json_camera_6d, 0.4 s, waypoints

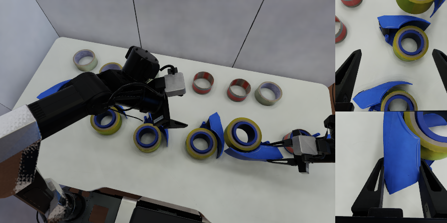R 294 119 569, -76 18 63, 7 -93 35, 38. L 35 -7 535, 77 20 61, 10 90 -42, 91. Camera 690, 0 -42 -91
{"right": {"position": [0.294, 0.119, 0.569], "rotation": [-0.649, -0.312, -0.694, 0.069, -0.932, 0.355], "gripper": 0.038}, "left": {"position": [0.035, -0.007, 0.535], "rotation": [0.633, -0.386, -0.671, 0.103, 0.901, -0.421], "gripper": 0.091}}

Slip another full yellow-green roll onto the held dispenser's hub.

{"right": {"position": [0.315, 0.130, 0.607], "rotation": [-0.678, -0.389, -0.624, 0.136, -0.900, 0.414], "gripper": 0.000}, "left": {"position": [0.036, -0.008, 0.536], "rotation": [0.630, -0.386, -0.674, 0.101, 0.901, -0.422], "gripper": 0.091}}
